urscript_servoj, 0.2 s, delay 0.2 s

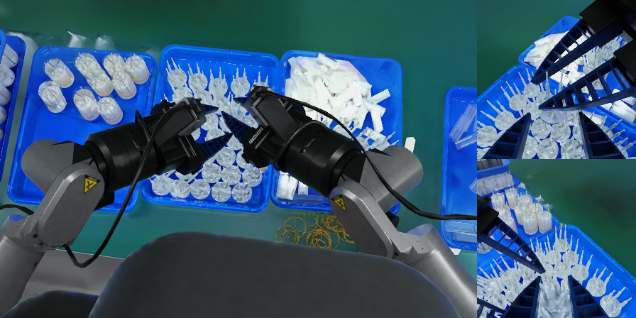R joints -14 -29 33 -111 134 -40 66, 381 33 168, 47 73 -49, 84 -54 0, 27. L joints 5 27 -15 -118 -126 -48 -48, 357 59 155, 52 -68 -53, -80 -60 0, 48. Camera 128 -7 931, 22 3 -98, 13 -99 0
servoj([-0.2366, -0.5089, 0.5691, -1.9295, 2.3419, -0.7003, 1.1519]) # right
rq_move(189) # right
servoj([0.0799, 0.4685, -0.2560, -2.0543, -2.2009, -0.8422, -0.8364]) # left
rq_move(136) # left

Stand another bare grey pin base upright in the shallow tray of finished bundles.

servoj([-0.2370, -0.5091, 0.5694, -1.9295, 2.3411, -0.7000, 1.1511]) # right
rq_move(224) # right
servoj([0.0024, 0.3948, -0.3023, -1.9314, -2.2519, -0.8118, -0.8186]) # left
rq_move(134) # left
